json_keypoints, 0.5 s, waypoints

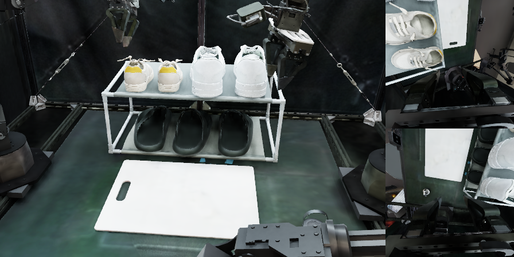R 12 -181 299, 0 21 -98, 97 22 5, 60. L 178 192 323, -43 -5 -90, -90 1 43, 60. Camera -745 -72 582, 88 8 -48, 9 -100 1
{"right": {"points": [12.2, -205.3, 416.7, -26.6, -189.4, 297.3, 51.5, -171.6, 301.3]}, "left": {"points": [230.2, 197.2, 431.0, 142.5, 192.1, 340.0, 214.3, 191.3, 305.7]}}

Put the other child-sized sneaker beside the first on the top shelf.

{"right": {"points": [12.3, -205.5, 416.7, -26.9, -189.5, 297.4, 51.8, -171.6, 301.3]}, "left": {"points": [223.7, 212.4, 447.1, 136.4, 201.4, 356.1, 209.6, 200.9, 321.8]}}
